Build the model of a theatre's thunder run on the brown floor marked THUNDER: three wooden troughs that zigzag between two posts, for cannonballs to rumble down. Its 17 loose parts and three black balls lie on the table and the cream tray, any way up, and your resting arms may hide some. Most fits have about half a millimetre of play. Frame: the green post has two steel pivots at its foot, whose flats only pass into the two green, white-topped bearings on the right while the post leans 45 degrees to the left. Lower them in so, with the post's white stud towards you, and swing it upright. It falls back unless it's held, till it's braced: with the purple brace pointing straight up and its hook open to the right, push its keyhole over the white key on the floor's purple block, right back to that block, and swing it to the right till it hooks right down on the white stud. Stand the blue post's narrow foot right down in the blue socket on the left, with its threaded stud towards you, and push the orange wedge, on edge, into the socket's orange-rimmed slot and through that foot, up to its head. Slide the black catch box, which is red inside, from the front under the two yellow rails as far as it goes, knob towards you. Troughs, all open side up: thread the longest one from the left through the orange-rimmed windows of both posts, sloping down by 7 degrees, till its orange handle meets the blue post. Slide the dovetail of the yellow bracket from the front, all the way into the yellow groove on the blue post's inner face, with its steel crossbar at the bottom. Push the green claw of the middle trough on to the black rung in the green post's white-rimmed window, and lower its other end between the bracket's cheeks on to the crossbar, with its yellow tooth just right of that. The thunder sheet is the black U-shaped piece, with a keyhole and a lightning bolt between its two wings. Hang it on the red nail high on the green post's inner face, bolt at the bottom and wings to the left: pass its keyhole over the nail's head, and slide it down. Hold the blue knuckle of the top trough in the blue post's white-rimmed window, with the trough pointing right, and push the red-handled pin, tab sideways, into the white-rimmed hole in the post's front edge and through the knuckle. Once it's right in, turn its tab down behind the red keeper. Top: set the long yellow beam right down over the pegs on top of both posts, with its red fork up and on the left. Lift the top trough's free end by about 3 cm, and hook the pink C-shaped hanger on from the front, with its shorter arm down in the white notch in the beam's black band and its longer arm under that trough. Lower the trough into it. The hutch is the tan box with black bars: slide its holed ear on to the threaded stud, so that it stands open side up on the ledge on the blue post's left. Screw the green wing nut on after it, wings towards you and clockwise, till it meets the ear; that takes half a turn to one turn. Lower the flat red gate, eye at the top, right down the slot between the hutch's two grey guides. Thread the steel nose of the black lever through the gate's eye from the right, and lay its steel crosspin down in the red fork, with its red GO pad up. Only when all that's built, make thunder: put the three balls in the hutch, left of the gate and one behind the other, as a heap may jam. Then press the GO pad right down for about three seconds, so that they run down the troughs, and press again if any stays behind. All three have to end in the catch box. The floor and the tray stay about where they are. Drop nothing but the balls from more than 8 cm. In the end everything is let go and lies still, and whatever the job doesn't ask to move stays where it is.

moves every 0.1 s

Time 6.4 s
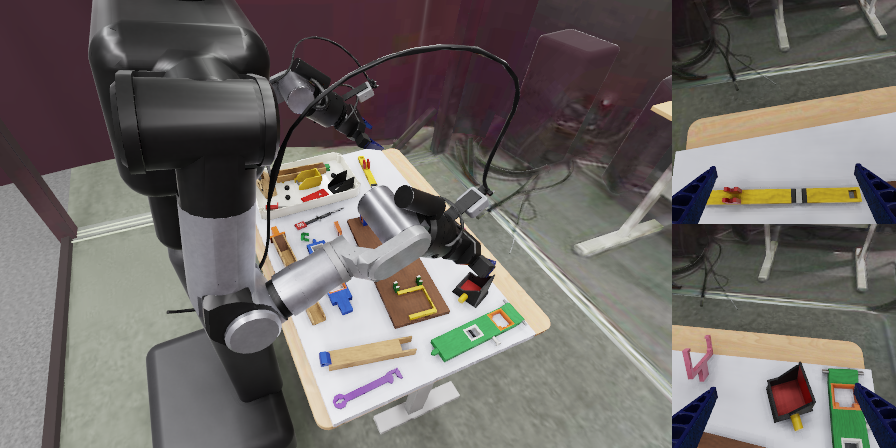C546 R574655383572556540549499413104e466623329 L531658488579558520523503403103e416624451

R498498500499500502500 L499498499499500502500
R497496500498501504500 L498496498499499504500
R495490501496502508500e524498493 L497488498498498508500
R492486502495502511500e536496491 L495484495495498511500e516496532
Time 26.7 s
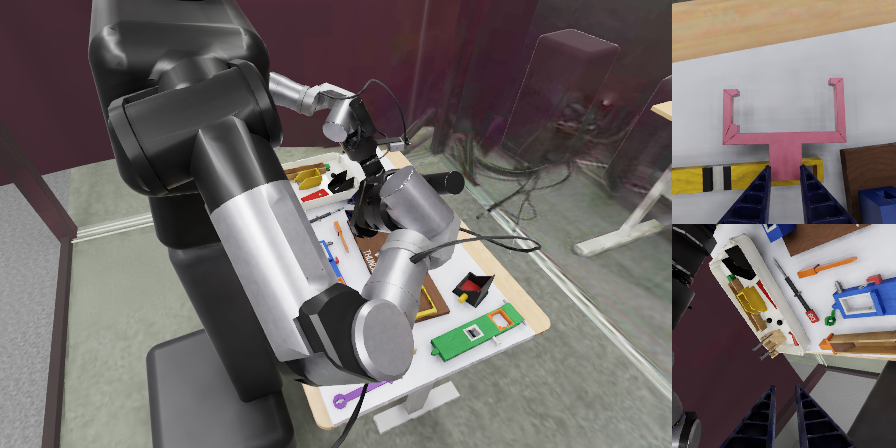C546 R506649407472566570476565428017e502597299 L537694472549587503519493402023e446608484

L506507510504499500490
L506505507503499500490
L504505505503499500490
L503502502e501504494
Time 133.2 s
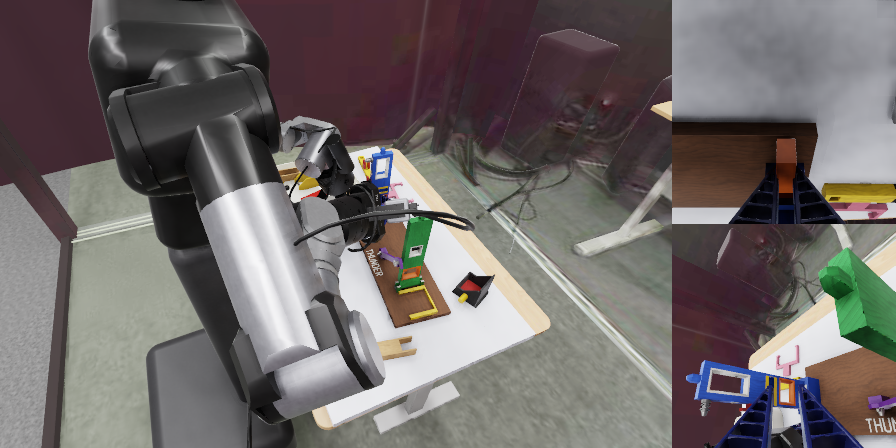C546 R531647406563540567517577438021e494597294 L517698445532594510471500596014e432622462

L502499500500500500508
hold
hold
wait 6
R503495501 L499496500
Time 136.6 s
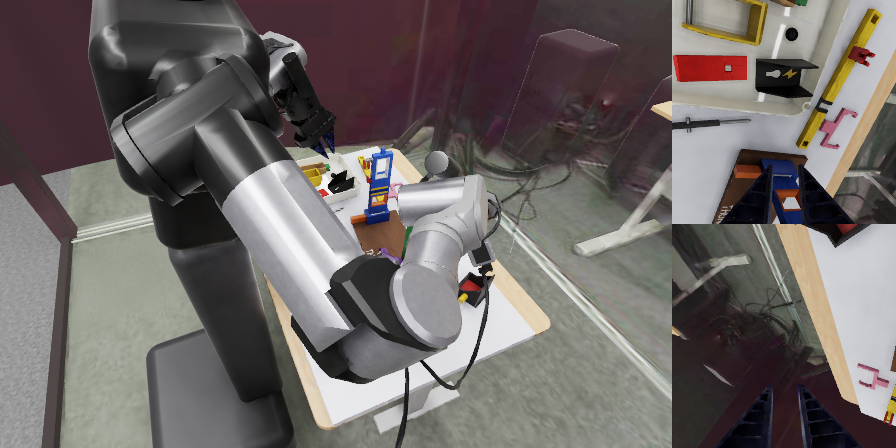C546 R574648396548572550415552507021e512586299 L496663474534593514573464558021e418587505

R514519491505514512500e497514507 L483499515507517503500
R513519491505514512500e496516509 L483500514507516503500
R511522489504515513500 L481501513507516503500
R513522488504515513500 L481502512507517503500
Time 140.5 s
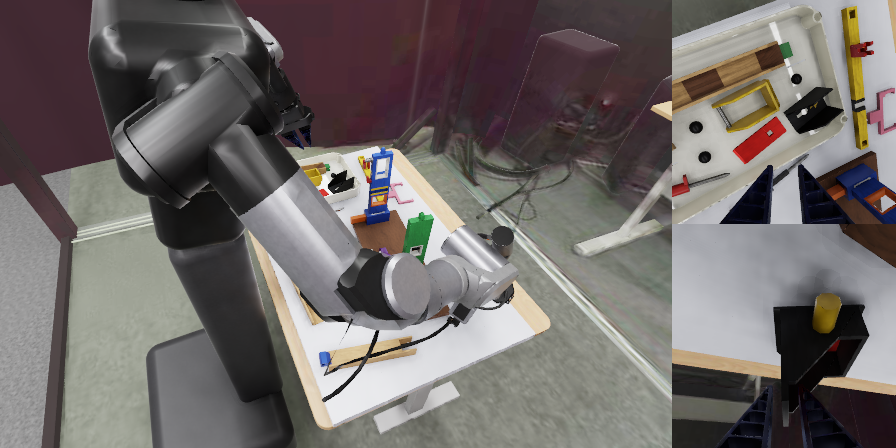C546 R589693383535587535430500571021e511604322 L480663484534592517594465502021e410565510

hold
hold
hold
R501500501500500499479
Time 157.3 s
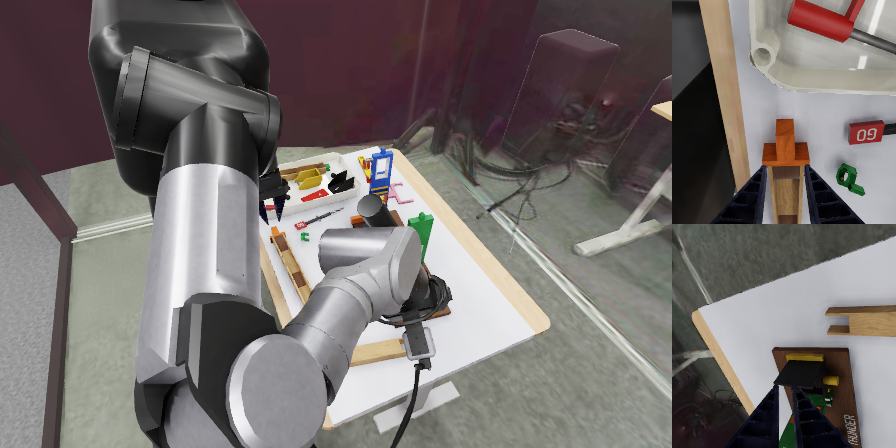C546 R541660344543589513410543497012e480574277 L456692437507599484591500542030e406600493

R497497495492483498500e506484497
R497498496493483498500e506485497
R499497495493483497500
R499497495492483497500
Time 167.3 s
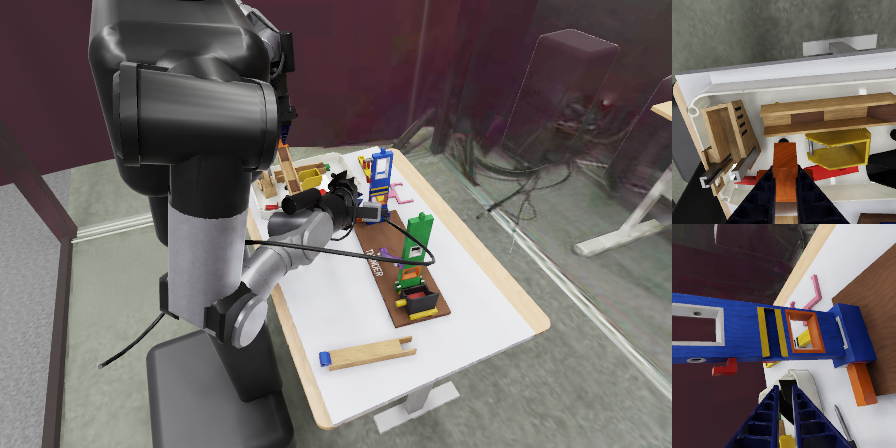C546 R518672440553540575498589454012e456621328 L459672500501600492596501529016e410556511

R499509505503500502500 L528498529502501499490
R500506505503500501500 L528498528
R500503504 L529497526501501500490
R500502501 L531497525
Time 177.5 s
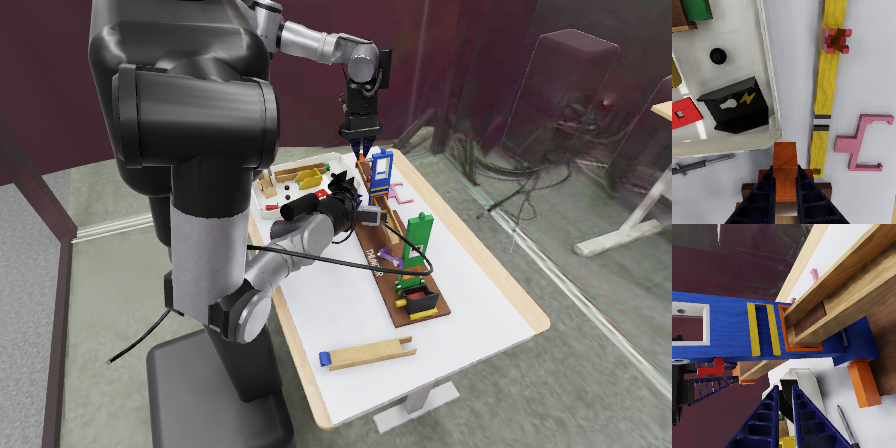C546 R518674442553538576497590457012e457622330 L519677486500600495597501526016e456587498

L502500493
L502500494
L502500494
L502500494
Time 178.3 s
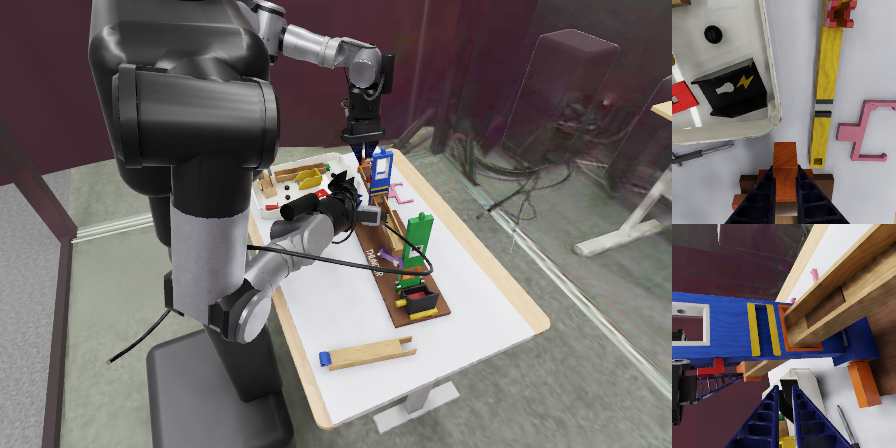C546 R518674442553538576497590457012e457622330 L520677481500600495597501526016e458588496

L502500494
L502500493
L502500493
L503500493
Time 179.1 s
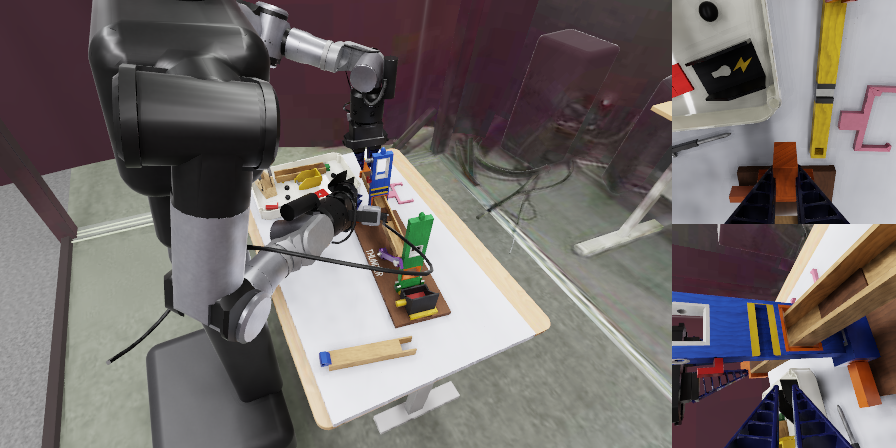C546 R518674442553538576497590457012e457622330 L521678476500600495597501526016e459589494

L502500494
L502500494
L502500494
L502500494
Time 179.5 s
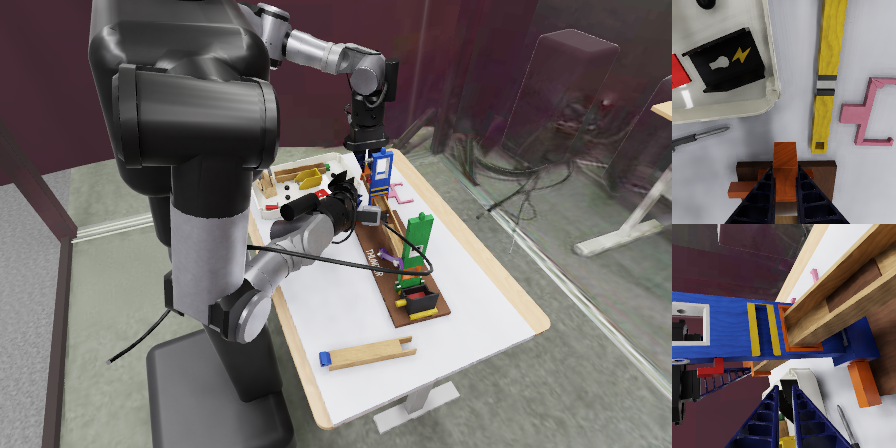C546 R518674442553538576497590457012e457622330 L522678474500600495597501526016e460590493

L502500493
L502500494
L502500494
L502500494
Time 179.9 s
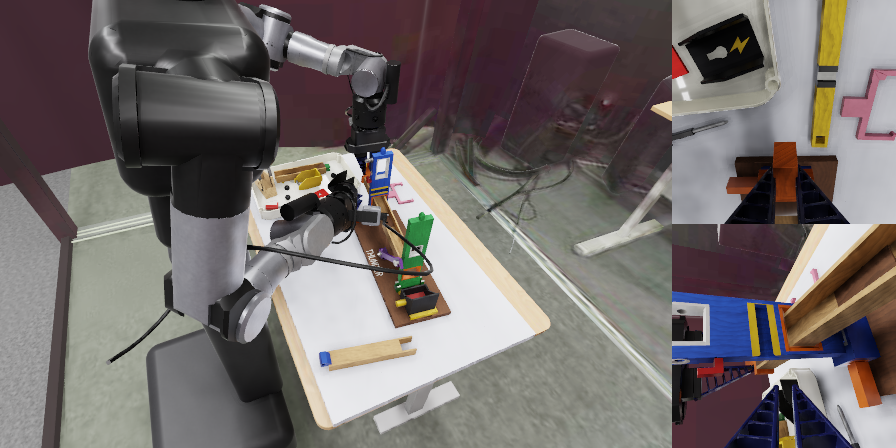C546 R518674442553538576497590457012e457622330 L523678471501600495597501526016e461590492

L502500494
L502500495
L502500494
L501499497
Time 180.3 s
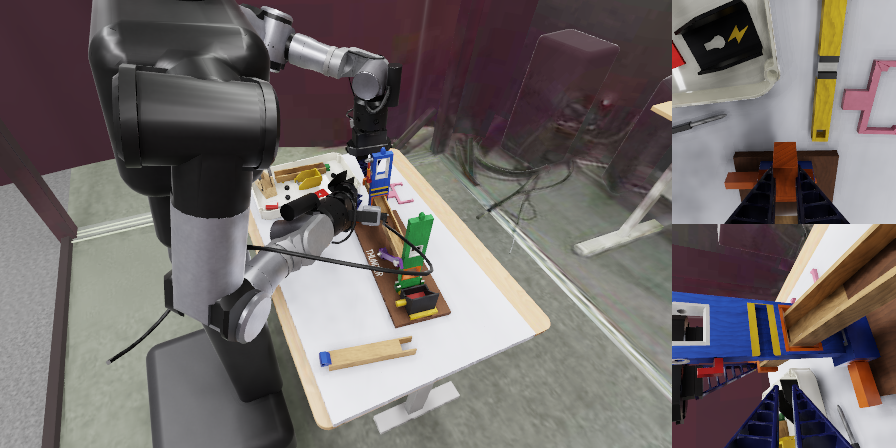C546 R518674442553538576497590457012e457622330 L523679469501600495597501526016e462591491

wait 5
L500500500
L500500499
L501500497
L501501495
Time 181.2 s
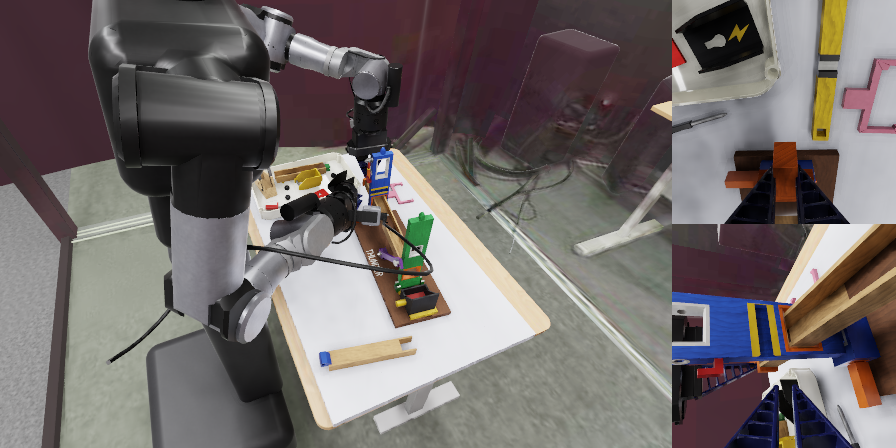C546 R518674442553538576497590457012e457622330 L523679468500600495597501526016e462591491

L502501493
L502501493
L502501493
L502501493
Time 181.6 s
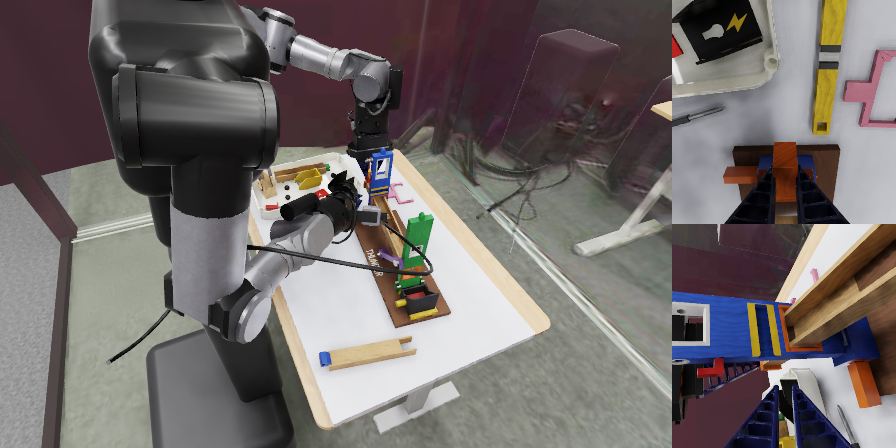C546 R518674442553538576497590457012e457622330 L524679466500600495597501526016e463591490

L502501493
L502501494
L501501494
L501501495
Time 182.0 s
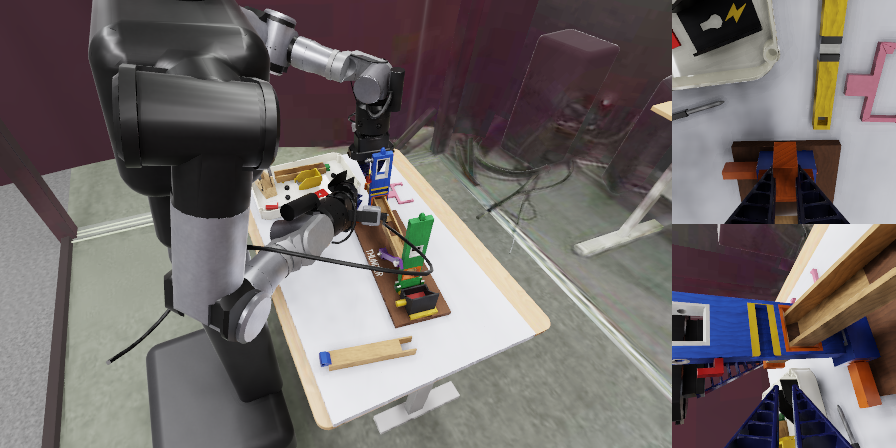C546 R518674442553538576497590457012e457622330 L524679464500600495597501526016e464591489

L501501497
L501500498
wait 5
L500501499500500500514
L500500499501500500508
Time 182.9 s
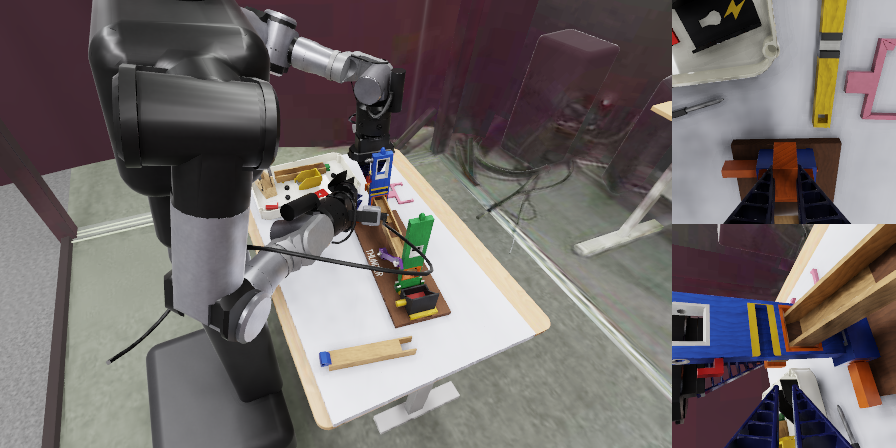C546 R518674442553538576497590457012e457622330 L525679464500600496597501526021e464592489

L500500500501500500506
hold
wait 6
L499501500495500499500
L499500500491500498500
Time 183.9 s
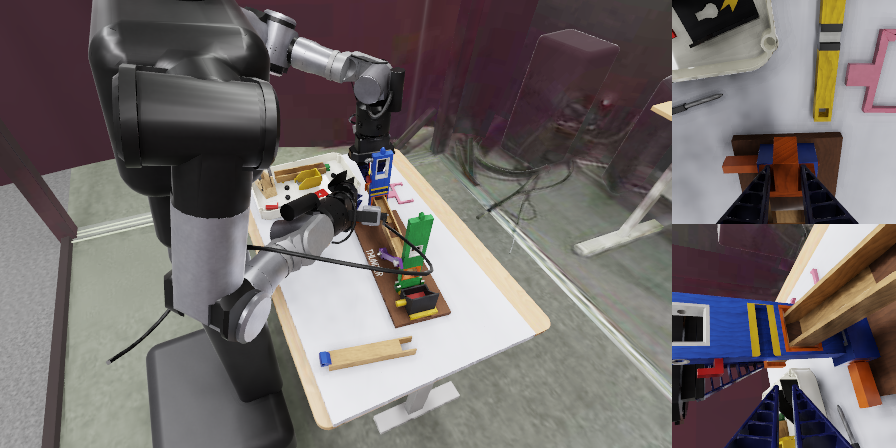C546 R518674442553538576497590457012e457622330 L524679463501600491597501524024e463592489

L499500504488498497500
L500500503486498496500
L500501504487498497500
L500501504490498498500
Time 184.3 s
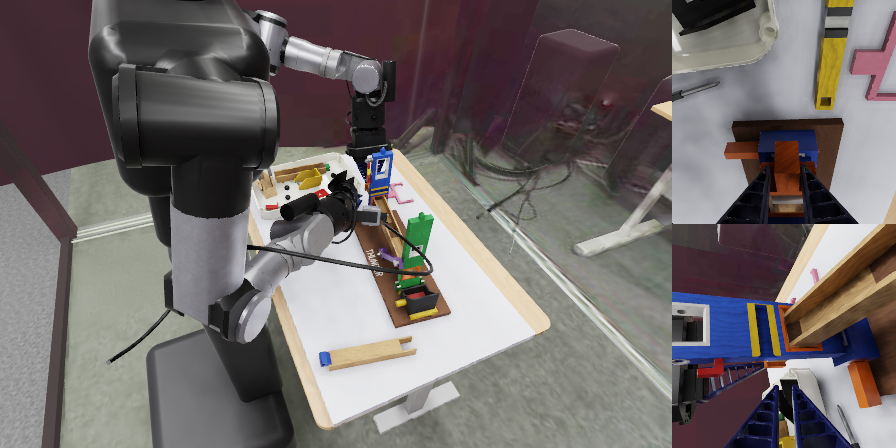C546 R518674442553538576497590457012e457622330 L524679463506596474597501524024e458593492

L501500503495498499500
L500500503
hold
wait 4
L500500501499500500495
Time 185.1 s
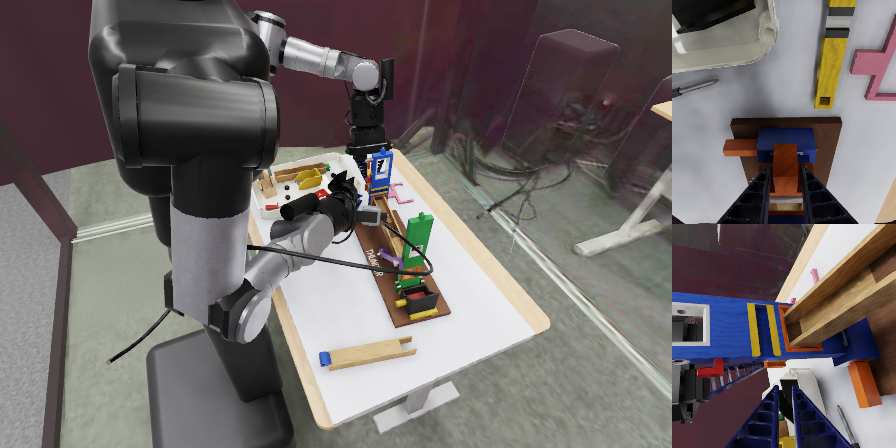C546 R518674442553538576497590457012e457622330 L524679463506595471597501525023e458593492

L500500501499500500495
L500501501500500500495
L500501500500500500495
L500500500500500500495
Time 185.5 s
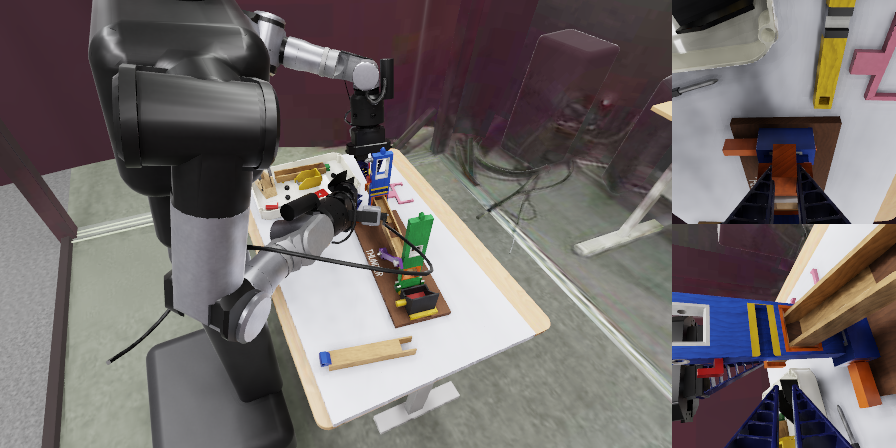C546 R518674442553538576497590457012e457622330 L525679464506595470597501525017e458593492

L500500500500500500495
L500500500500500500495
L500500500500500500495
L500500500500500500495
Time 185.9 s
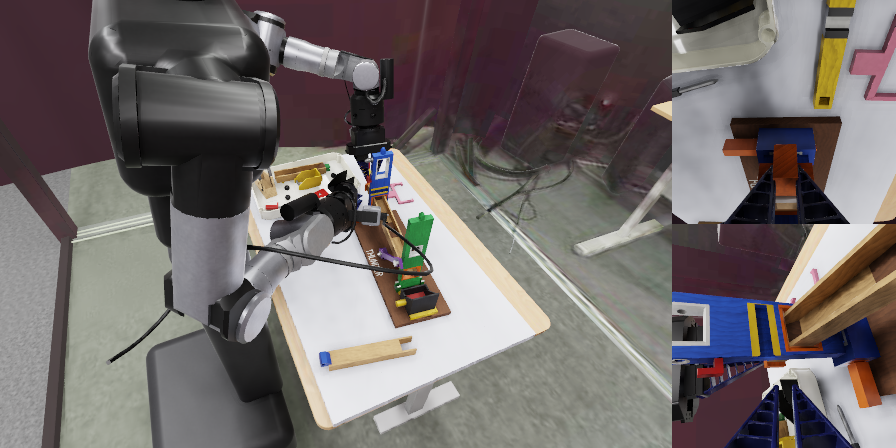C546 R518674442553538576497590457012e457622330 L525679464506595470597501525016e457593492

L500500500500500500508
hold
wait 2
L500501498
L501501496
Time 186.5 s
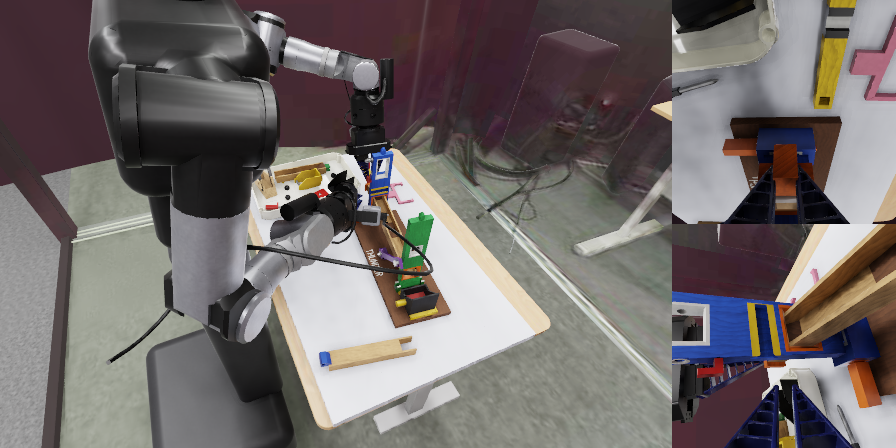C546 R518674442553538576497590457012e457622330 L525679464506595470597501526016e458593492

L502501493
L502501491
L502500492
L502500493
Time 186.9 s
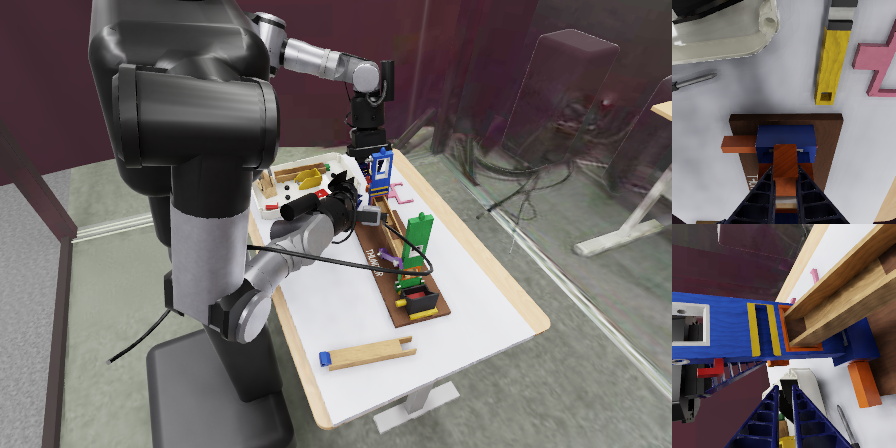C546 R518674442553538576497590457012e457622330 L525679462506595470597502526016e458594492

L503501491
L503500492
L502500493
L502500493
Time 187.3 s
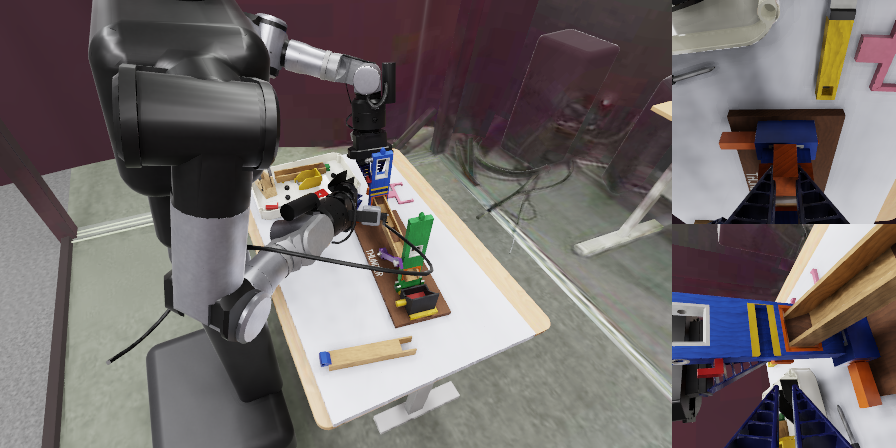C546 R518674442553538576497590457012e457622330 L525679459506595470596502526016e459594491

L503500492
L503500492
L503500492
L503500493
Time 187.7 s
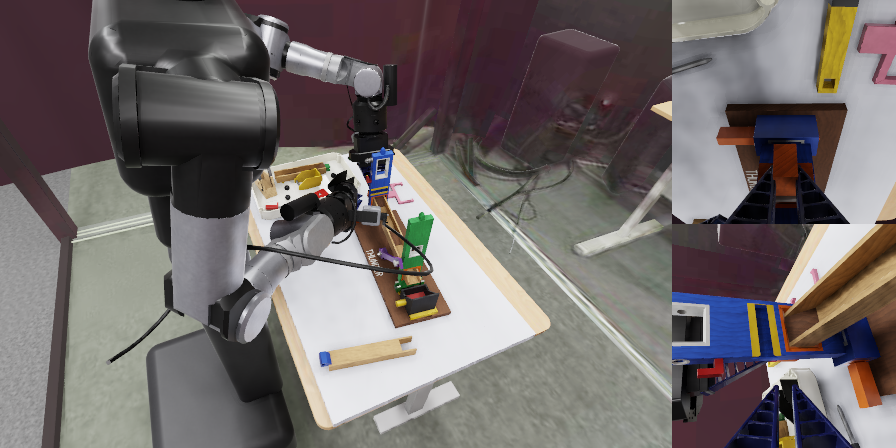C546 R518674442553538576497590457012e457622330 L526680457506595470597502526016e459595490

L502500493
L502500493
L502500493
L502500494
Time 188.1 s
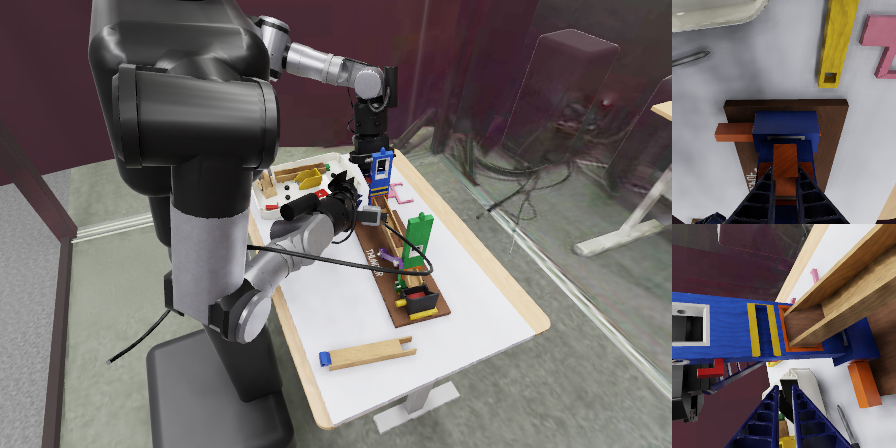C546 R518674442553538576497590457012e457622330 L526680455506595470597502526016e460595489

L502500495
L502500495
L502499496
L501499497
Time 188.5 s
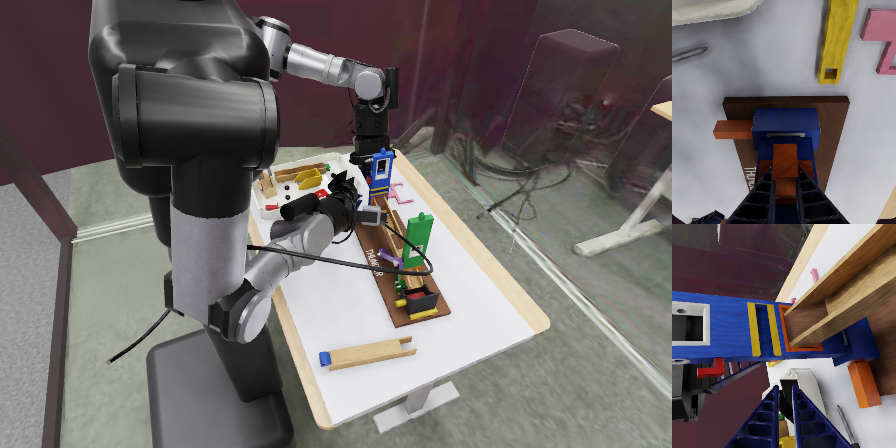C546 R518674442553538576497590457012e457622330 L527680455506595470597502526016e460595489

L501499498
L501499498
L501499498
L501499498
L501499498
L501500498
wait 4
L501500499500500500514
L501499499500500500508
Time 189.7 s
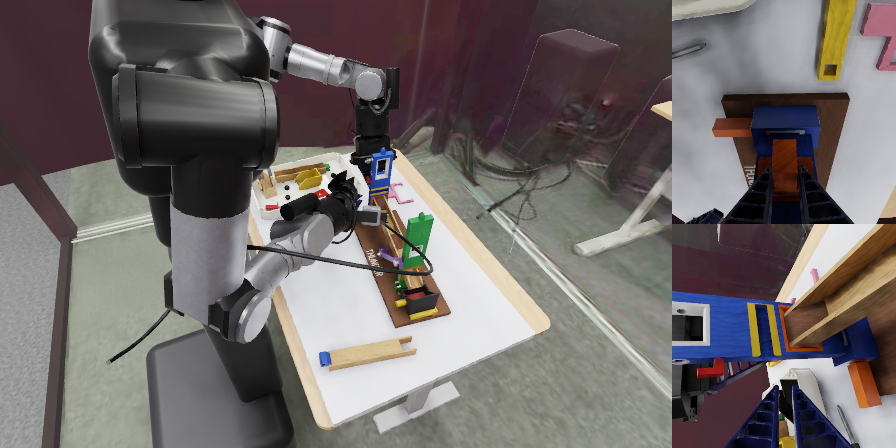C546 R518674442553538576497590457012e457622330 L527680454507595470597501525023e461595489

hold
L499501502
L499501502
L499501502
L499501502
L499501502
L499501502
L499501502
L499500502
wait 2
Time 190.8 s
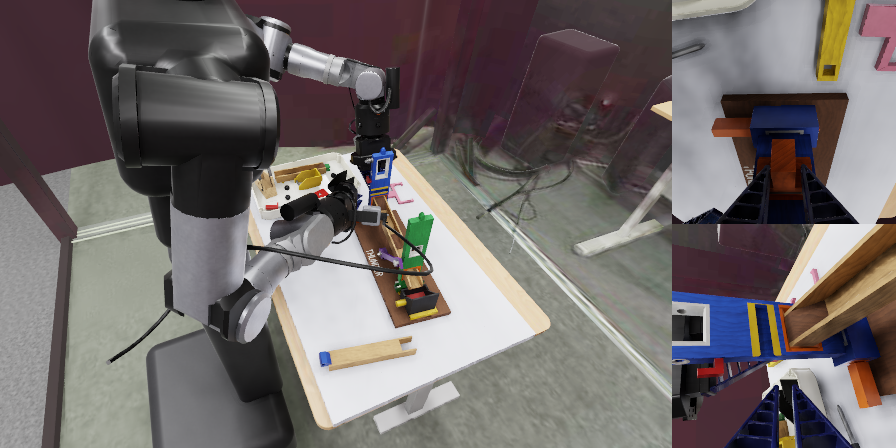C546 R518674442553538576497590457012e457622330 L527680454507595470597501526025e461595489

hold
hold
L499497501500500500533
L499494502500500500533
L499487504500500500521
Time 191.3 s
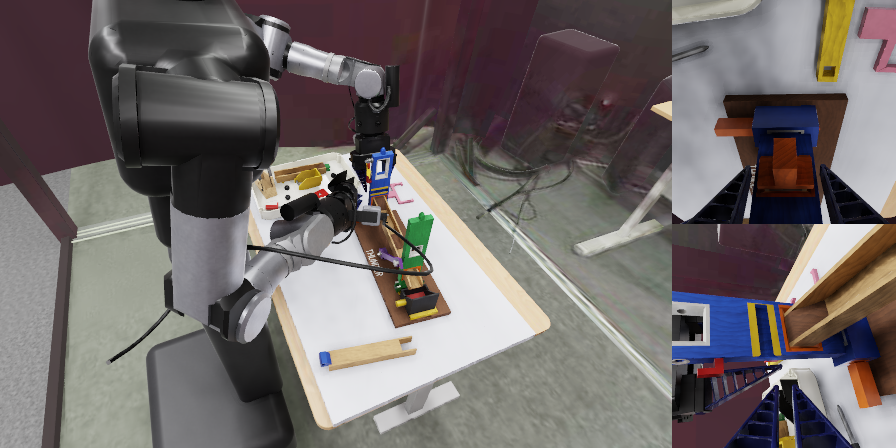C546 R518674442553538576497590457012e457622330 L527678455506595471597502526054e460594490

L498480505500500500505
L494481507500497501500
L490484508500493502500
L481494509501488504500
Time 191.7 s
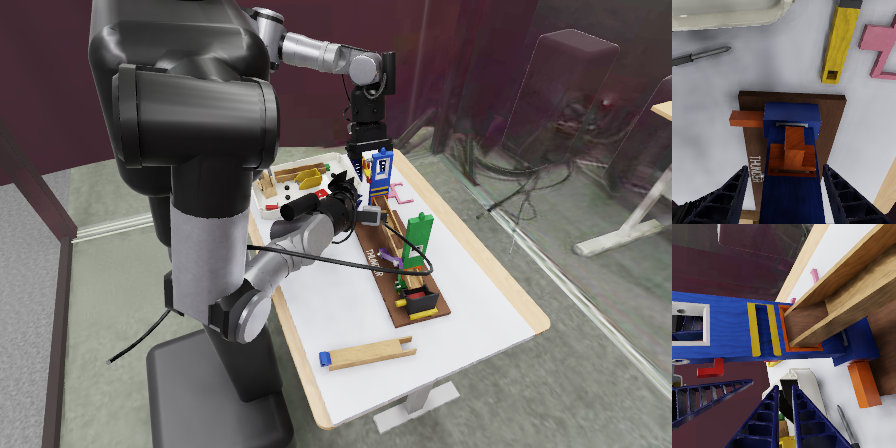C546 R518674442553538576497590457012e457622330 L523672458506596472594504534057e456592494

L475501508501485505500
L472506508501484506500
L473507510502484506500
L475506510502483505500
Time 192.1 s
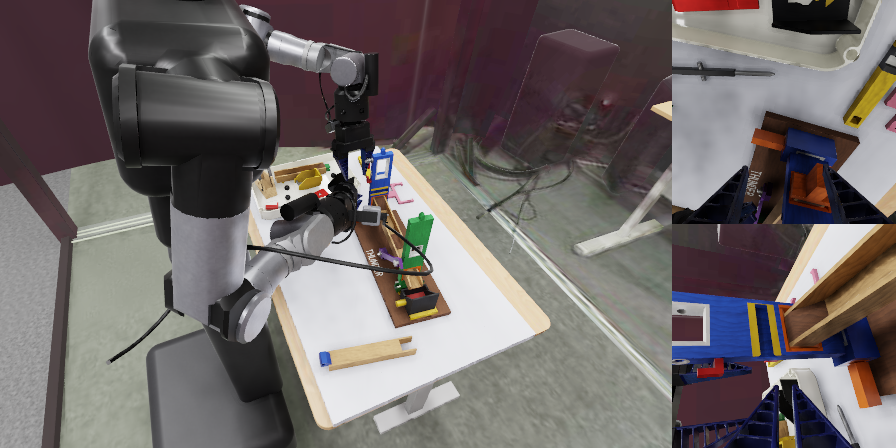C546 R518674442553538576497590457012e457622330 L512674463503597476582511556057e447592499

L476506510502483505500
L477506511502483505500
L478506511502483505500
L479506512502482505500
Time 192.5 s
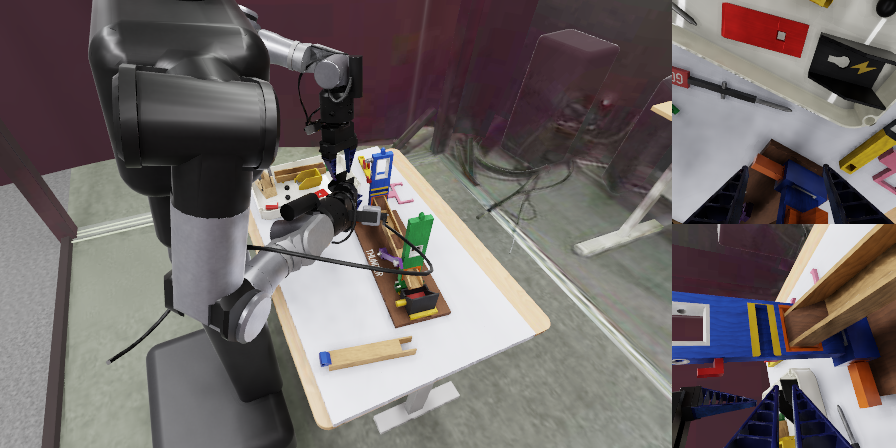C546 R518674442553538576497590457012e457622330 L502677468501598480564515576057e439591501

L480506512502482505500
L481505512503483504500
L482505512503483504500
L483505512503482504500
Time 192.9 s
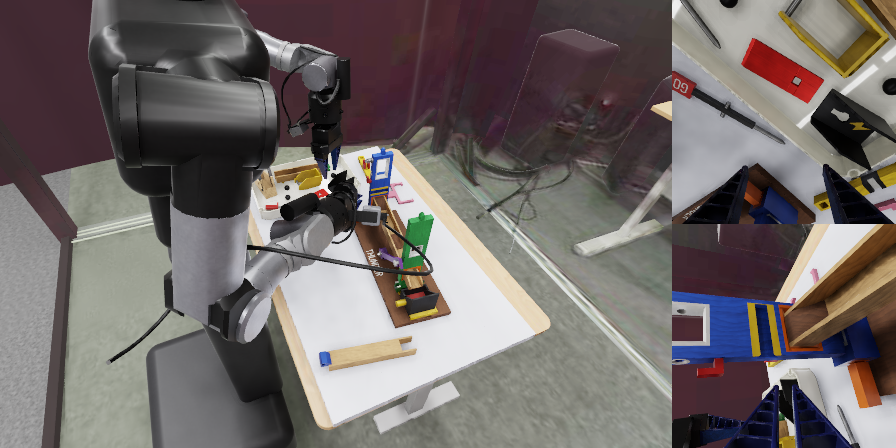C546 R518674442553538576497590457012e457622330 L494679473499599484540515590057e432591503

L483505513503482504500
L484504512503482504500
L484504513503482504500
L485503513503482503500
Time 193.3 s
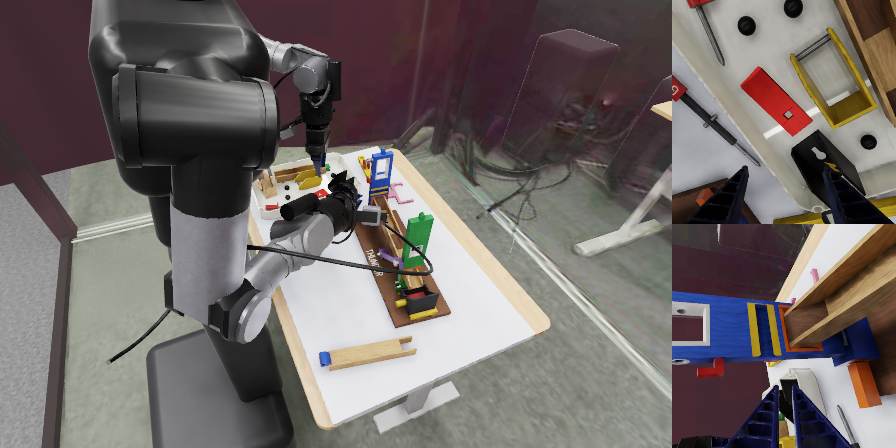C546 R518674442553538576497590457012e457622330 L488681478497599488514512598057e427590503

L485503513503482503500
L486503512503482503500
L486503512504483503500
L492502507502490502500
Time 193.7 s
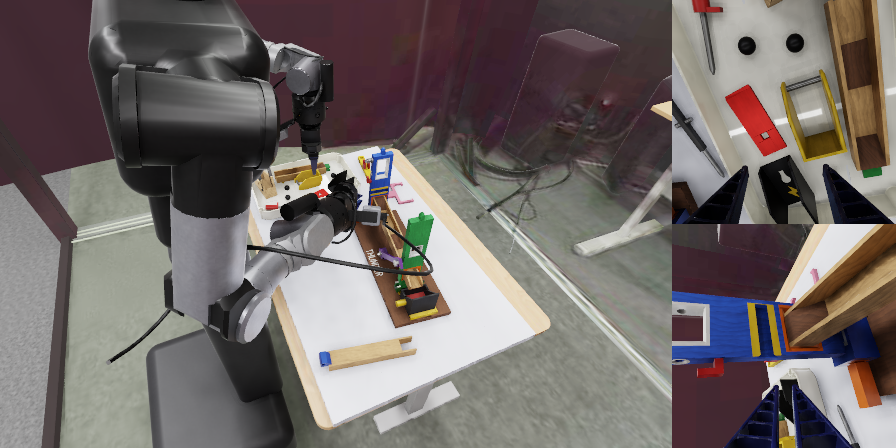C546 R518674442553538576497590457012e457622330 L482682483495600492489507599057e423590504

L494501506502491501500
L493501508502488501500
L491501507502489502500
L493501506502491502500
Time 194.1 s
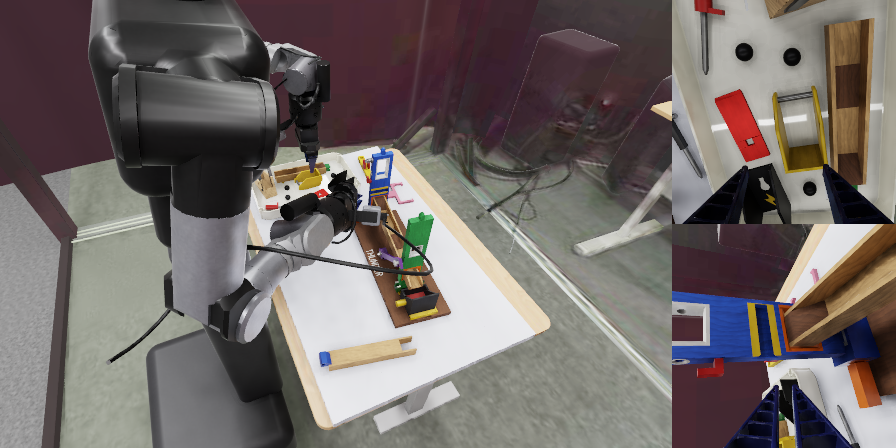C546 R518674442553538576497590457012e457622330 L479683486494600494474504596057e421590504

L495500505502492501500
L495500505502492501500
L495500505502493501500
L496500504501494500500
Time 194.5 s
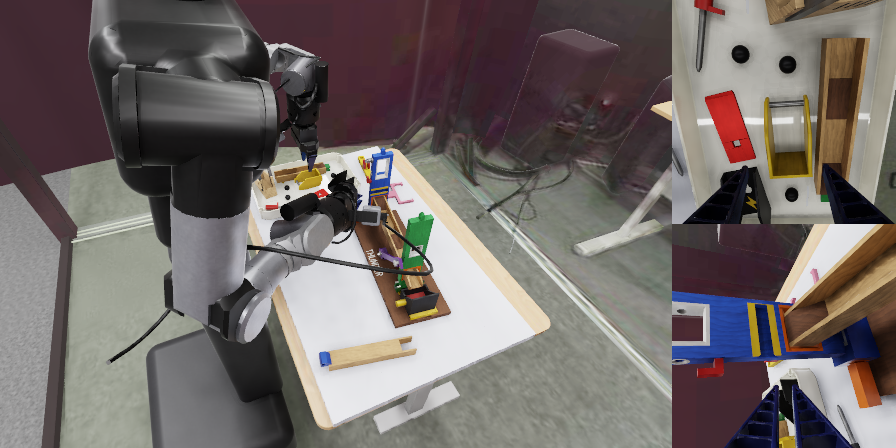C546 R518674442553538576497590457012e457622330 L477683488493600496463501593057e419590503

L497500504501495500500
L499500502501497500500
hold
hold
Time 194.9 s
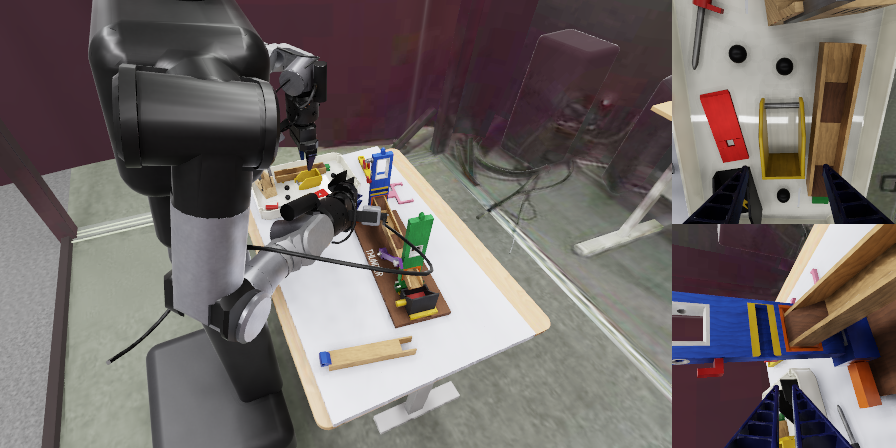C546 R518674442553538576497590457012e457622330 L477683489493600497460500592057e419590503

hold
L500508499
L500515499
L499516498
L499513499
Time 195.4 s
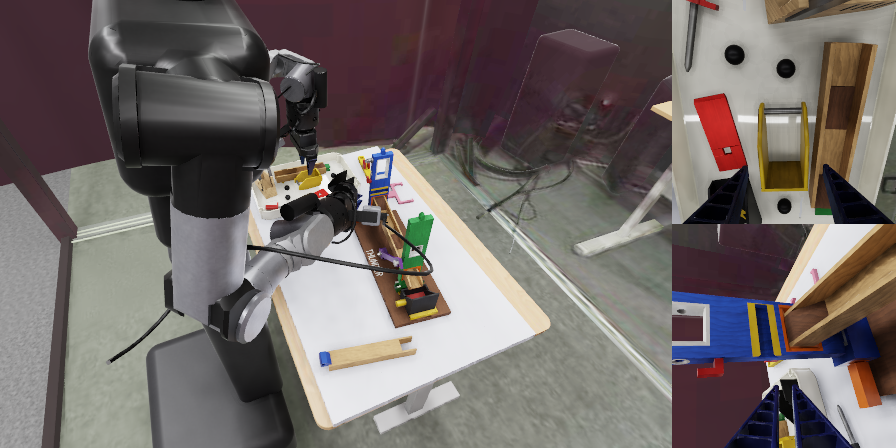C546 R518674442553538576497590457012e457622330 L477688488493600497460500592057e419592502

L499510499
L499509499
L499509499
L499508499
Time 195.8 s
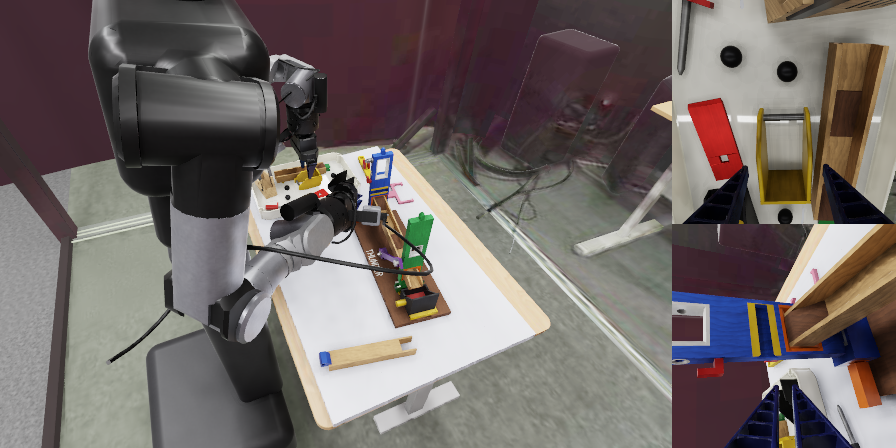C546 R518674442553538576497590457012e457622330 L477691488493600497460500592057e419594501

L499508500
L499507500
L499504500
L499502499
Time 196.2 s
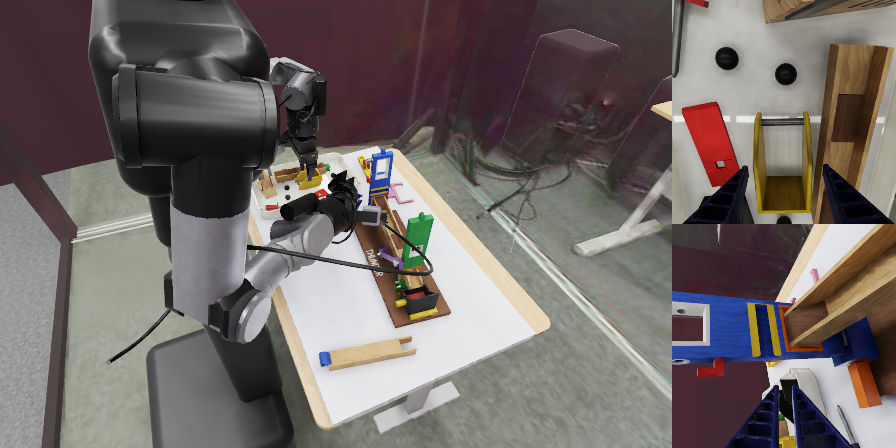C546 R518674442553538576497590457012e457622330 L476693488493600497460500591057e420595500

hold
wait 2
L500501499500500500460
L500501500500500500460
L500500500500500500460
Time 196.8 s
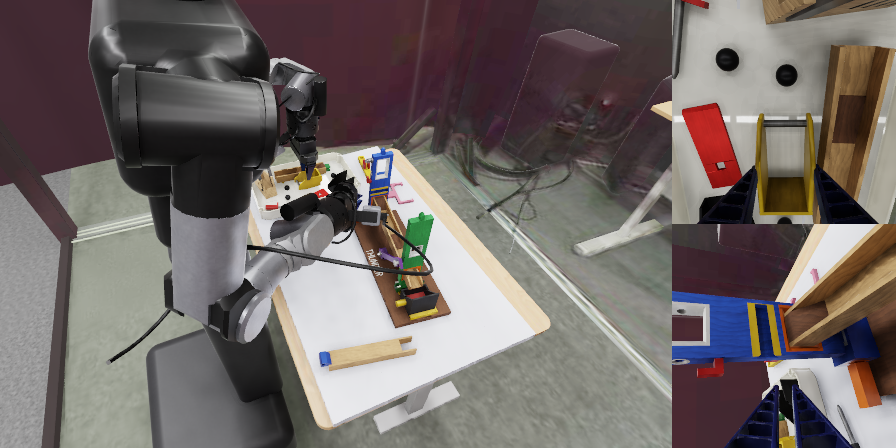C546 R518674442553538576497590457012e457622330 L476693488493600497460500592043e420595500

L500501500500500500460
L500501500500500500460
L500501500500500500460
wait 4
R500499494499500499500 L501500499
R500499488498499498500 L501499498
